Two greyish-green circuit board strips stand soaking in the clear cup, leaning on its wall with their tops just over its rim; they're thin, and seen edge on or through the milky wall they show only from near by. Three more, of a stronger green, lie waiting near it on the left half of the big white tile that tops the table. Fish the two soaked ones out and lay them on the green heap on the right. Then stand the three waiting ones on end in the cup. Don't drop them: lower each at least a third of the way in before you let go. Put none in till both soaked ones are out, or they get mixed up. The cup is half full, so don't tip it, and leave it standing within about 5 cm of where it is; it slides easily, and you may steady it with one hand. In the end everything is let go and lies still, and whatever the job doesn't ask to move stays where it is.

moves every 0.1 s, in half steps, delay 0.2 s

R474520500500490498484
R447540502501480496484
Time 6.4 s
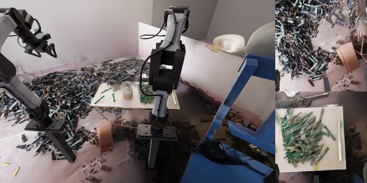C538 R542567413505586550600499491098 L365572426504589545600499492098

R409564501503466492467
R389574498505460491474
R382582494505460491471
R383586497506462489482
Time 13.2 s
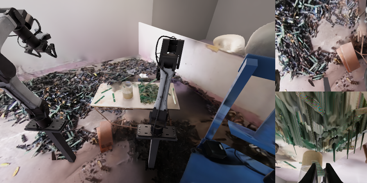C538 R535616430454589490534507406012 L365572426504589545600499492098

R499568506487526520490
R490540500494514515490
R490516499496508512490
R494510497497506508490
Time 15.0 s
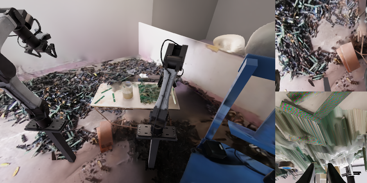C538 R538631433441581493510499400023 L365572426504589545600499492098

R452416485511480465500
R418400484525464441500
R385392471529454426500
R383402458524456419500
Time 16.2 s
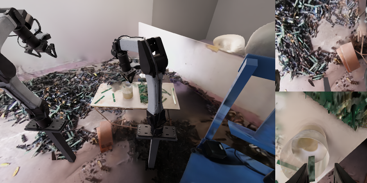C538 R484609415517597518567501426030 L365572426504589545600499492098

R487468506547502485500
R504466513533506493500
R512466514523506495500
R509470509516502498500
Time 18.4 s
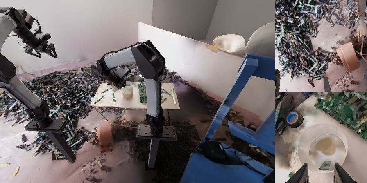C538 R477612413535571561574519436030 L365572426504589545600499492098

R506520501497500491500
R506518501497500493500
R506518501497500493500
R504518501497500493500
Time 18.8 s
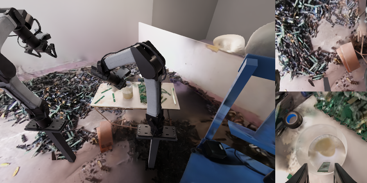C538 R477613413536570562574519436030 L365572426504589545600499492098

R504512501
R502506502
hold
hold
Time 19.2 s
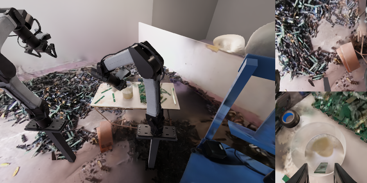C538 R478615413538570561575516435030 L365572426504589545600499492098

hold
R500500500500500500469
R500500500500500500469
R500500500500500500490
R500500500500500500489
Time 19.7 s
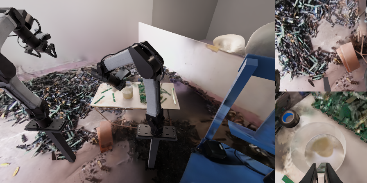C538 R478615413538570561575516435011 L365572426504589545600499492098

R500500500500500500489
R503466507
R506432513
R503384519
R498350524505500509490
R517344523492508515490
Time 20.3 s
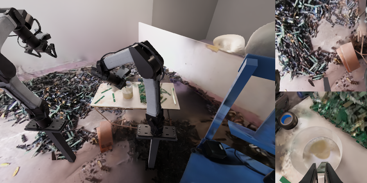C538 R479609414541570559575511435011 L365572426504589545600499492098

R539348524477514521490
R565396522464518535490
R572450519455514546490
R586506509443516554490
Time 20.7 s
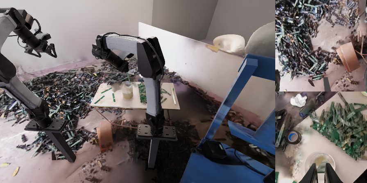C538 R487584419541576550568511428011 L365572426504589545600499492098

R587526503442520566490
R583556498440526576490
R573576501439528584490
R560602503450526592490
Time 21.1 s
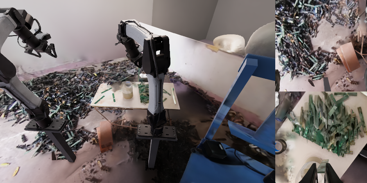C538 R506587423530593522552503415011 L365572426504589545600499492098

R554618506459526597490
R549616507474528603490
R550610516484530605490
R542600518492528596490
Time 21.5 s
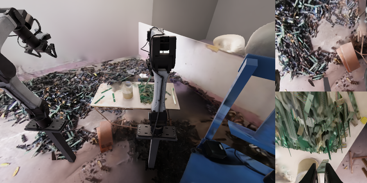C538 R528608424487599491527495404011 L365572426504589545600499492098

R533590525497526589490
R507570523505516563490
R490556525512510540490
R479520519515504524490
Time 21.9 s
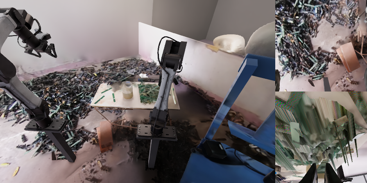C538 R540629425447584487512492401011 L365572426504589545600499492098

R480504515510504516490
R484498512504504513490
R485494508504504511490
R486494510504504511490
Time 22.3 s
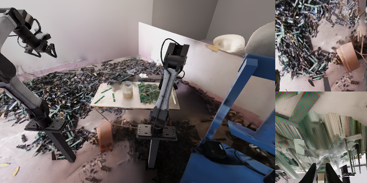C538 R539632426442581490511496401011 L365572426504589545600499492098

R487494508502504510490
R489494508503502509490
R491496505503502507490
R493496503
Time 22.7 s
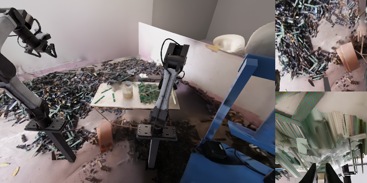C538 R538632427440580492511498401011 L365572426504589545600499492098

R496496501
hold
hold
hold
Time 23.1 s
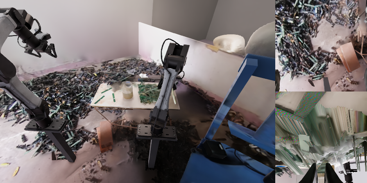C538 R537631428438578493510499400011 L365572426504589545600499492098

R500500498500500498517
R502498500500500498517
R502462500500498498513
R502426500
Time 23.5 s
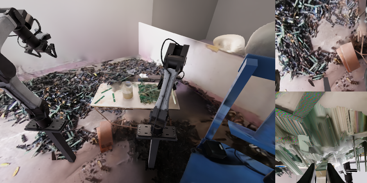C538 R537632428438578493510499400027 L365572426504589545600499492098

R478382509516480486500
R455356518534462475500
R419350516550444465506
R399360511556434462506
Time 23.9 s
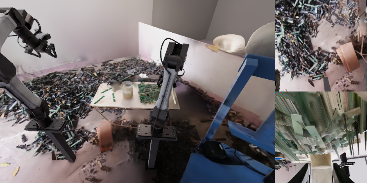C538 R534622426438578489514497401027 L365572426504589545600499492098

R380398502550426465500
R369430499542420466500
R361462499533418469500
R358478501531418470500
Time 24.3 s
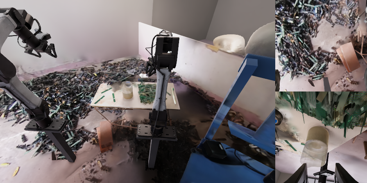C538 R510601428457590490556518419033 L365572426504589545600499492098

R360490505531418470500
R359504507531420468500
R369536509525420465500
R377560510523418465500
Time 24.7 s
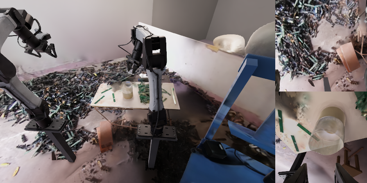C538 R485598427470595489586521453033 L365572426504589545600499492098

R401596513521424467500
R419622516521430469500
R439630517522440475500
R454640509520446477500
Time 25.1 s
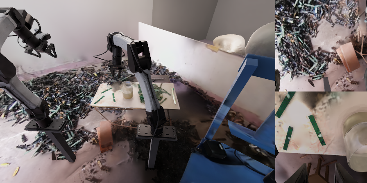C538 R461610426488599489599511497033 L365572426504589545600499492098

R481626505513462480500
R502606502509478483500
R514562504506490487500
R516530504503496490500
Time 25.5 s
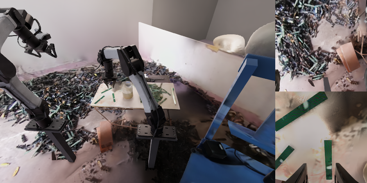C538 R451632427496600496597505523033 L365572426504589545600499492098

R509512505503498492500
R507508507503498494500
R507508507505498495500
R507508507503498494500
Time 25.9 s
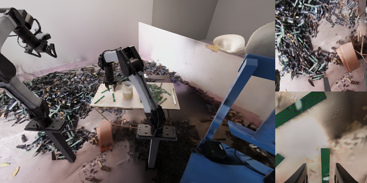C538 R452636427498600497596502526033 L365572426504589545600499492098

R507508505503500494500
R504506503
R502502500
R500502500
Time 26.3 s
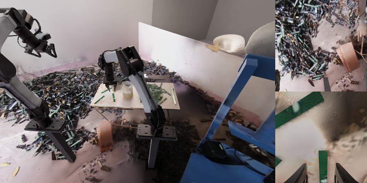C538 R453637428500600498596500527033 L365572426504589545600499492098

hold
hold
hold
hold
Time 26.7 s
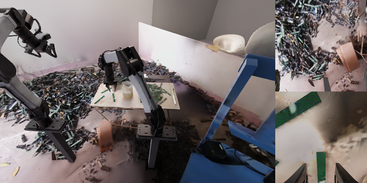C538 R453638428501600499596499527033 L365572426504589545600499492098

hold
R501520496
R503542494
R507548491
R508542489
R505524493
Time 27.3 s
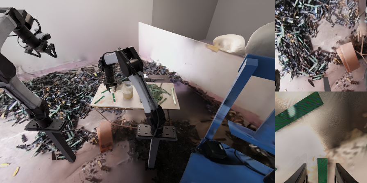C538 R453641428500600499596500527033 L365572426504589545600499492098

R503512494
R503514494
R503512494
R503512494
R503514494
R503512494
R503512494
R503512494498500500467
R503512494498500500467
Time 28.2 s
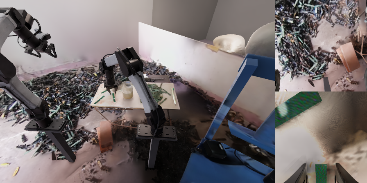C538 R453644428501600499596500527033 L365572426504589545600499492098

R509510495496500497490
R509510495496500497489
R507510495496500497489
R507476495
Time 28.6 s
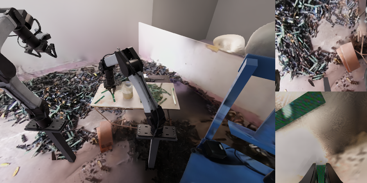C538 R453644428500600500596500527011 L365572426504589545600499492098

R507442495
R499388504
R485342522509500507490
R488320528522498517490
R496316524533496523490
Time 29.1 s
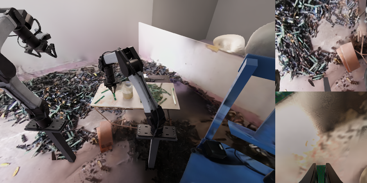C538 R455636425506600493596496527011 L365572426504589545600499492098

R522326515554492534490
R538328514572488545490
R563350499578486546490
R578384493577486540490
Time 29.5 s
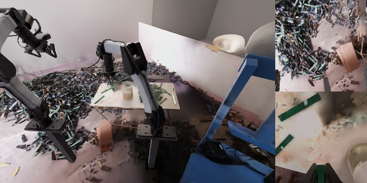C538 R454614427493599511595504530011 L365572426504589545600499492098

R582416492576488534490
R581430488574488529490
R579434488577488528490
R577436485579490524490
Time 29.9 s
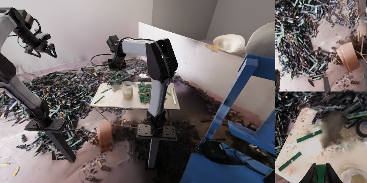C538 R463596427465578552590514540011 L365572426504589545600499492098

R571454482576492517490
R565474481575492513490
R549530483554494506490
R535582483535494499490
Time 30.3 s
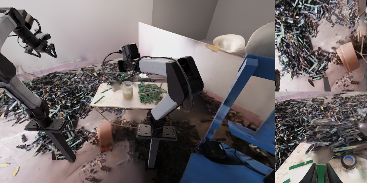C538 R475586427453537580588509547011 L365572426504589545600499492098

R518610487513494496490
R511616492503494494490
R505590495499494496490
R503568494
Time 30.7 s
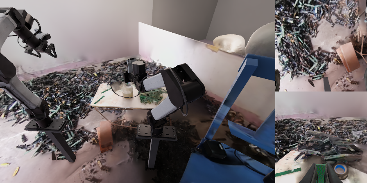C538 R481599426452518586587501549011 L365572426504589545600499492098

R503530496
R502506498
R502490498
R502484500506498503490
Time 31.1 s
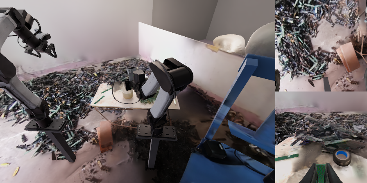C538 R481611425451522585587500550011 L365572426504589545600499492098

R502486500506498503490
R502486500506498503490
R500490498
R500492498
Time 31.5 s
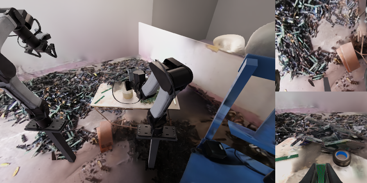C538 R481611426451521585587500550011 L365572426504589545600499492098

R500492498
R500492500
R500494500
hold
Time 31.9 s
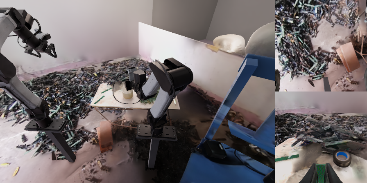C538 R481610425450520584586500551011 L365572426504589545600499492098

hold
hold
hold
hold
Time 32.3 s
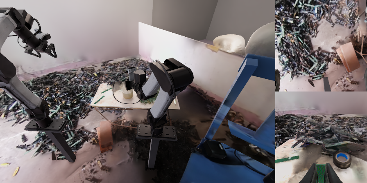C538 R481610425450519585586500551011 L365572426504589545600499492098

R500500500500500500518 L527522498494504499488
R500500500500500500518 L555544496488510500488
R515478496496504497513 L592576492480516499475
R531458495490510497500 L609592488478516501480
R573452499482526495500 L618602483475514502473
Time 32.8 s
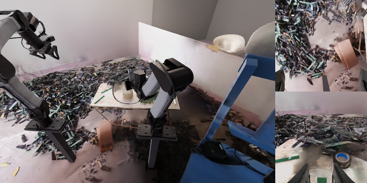C538 R482610425451521584586500551028 L371576426507591540599498486082

R607452512477540492500 L618604483473512502481
R633460516469550493500 L617610487473512506481
R643462517464554495500 L617614487473512508489
R647456518462556498500 L617614485474512512491
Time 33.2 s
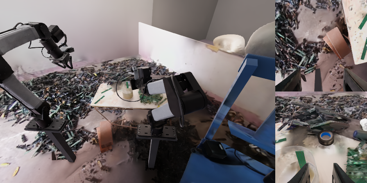C538 R496611421465542584592502538028 L393592424512595527596496472047

R647452516462554500500 L616612485475512517495
R643452515459552502500 L616612485477512519500
R642456513457550502500 L615610487479514519500
R635458514459546502500 L612604495483512518500
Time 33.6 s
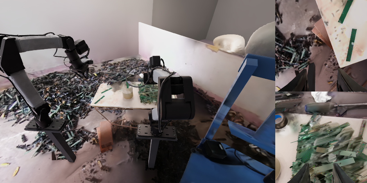C538 R523609421494567574600504504028 L415611422509599511592496460035

R633460514461544502500 L609596500488512514500
R609466514470536500500 L572590503495506509500
R589472513476528496500 L538584504
R553480510486516496500 L510550503
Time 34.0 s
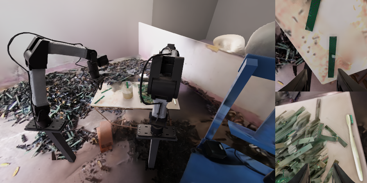C538 R545605420510585551597504475028 L433630420500600498587500451035

R531484511495508495500 L493530495499498506500
R515486508499504496500 L493518493497500506500
R511486508 L495516495
R511488508 L495516495
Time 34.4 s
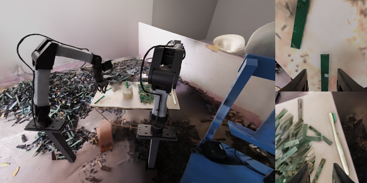C538 R552604421513589543594502466028 L436636421501600499587499451035

R511488506 L495516495
R509490505 L495514495
R506494503 L496510497
R504498501 L498504498
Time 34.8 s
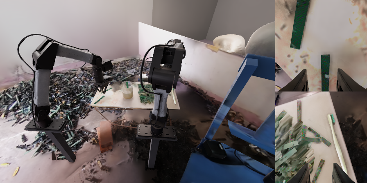C538 R553603422514589543594501466028 L436637420500600499587500451035

hold
hold
hold
hold
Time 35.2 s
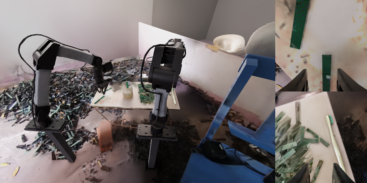C538 R554602422516589543594500465028 L435638420498600498587501451035

hold
L507516497
L511532496
L505538493
L499534494
L497526495
L498524498
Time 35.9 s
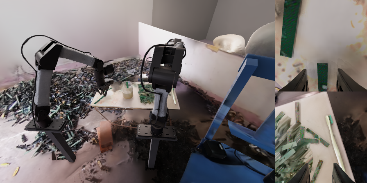C538 R554602422516589543594500465028 L437643419499600499587501451035

L498516498
L498512498
L498512498
L498512498
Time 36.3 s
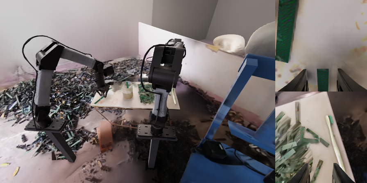C538 R554602422516589543594500465028 L437645419499600499587501451035

L496512497
L496512497
L498512498
L496512497
L498512498500500502466
L498512498500500502466
L493512495497500504489
L495512495497500504490
L495512495497500504490
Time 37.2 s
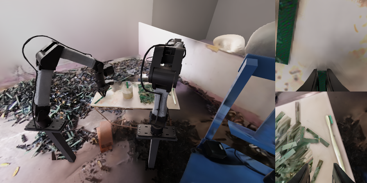C538 R554602422516589543594500465028 L437645420499600500587501451011

L497478495502502500490
L501444496505504497490
L516396498527514482490
L539348508550522461490
L567314514565528447490
L573314511566528449490
L578336506559524456490
